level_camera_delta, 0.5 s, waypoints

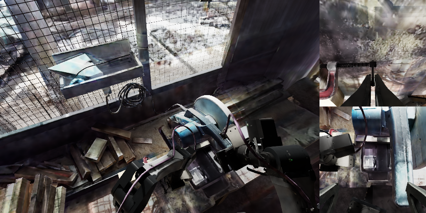R 230 562 310, -24 82 51, 91 0 42, 89. L 25 839 296, -18 98 -11, 41 -2 -91, 5. Camera 908, -2 71 70, 100 3 0

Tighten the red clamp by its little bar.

R500500500500500500501 L510514509502498499497
